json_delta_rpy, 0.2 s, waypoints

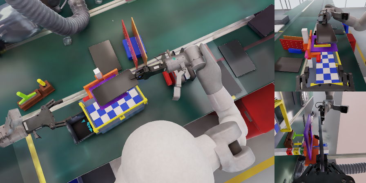R 357 -63 278, 9 100 -1, 0 1 100, 7. L 345 221 285, 11 -96 -26, -99 -11 1, 67. Camera 90 43 1037, 26 -12 -96, -42 -91 0

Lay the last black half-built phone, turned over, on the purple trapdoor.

{"right": {"position": {"x": 0.8, "y": 4.5, "z": -6.7}, "rotation": {"roll": 0.3, "pitch": 0.1, "yaw": 0.0}, "grip": 0.00}, "left": {"position": {"x": 0.0, "y": -0.1, "z": -0.1}, "grip": 0.96}}
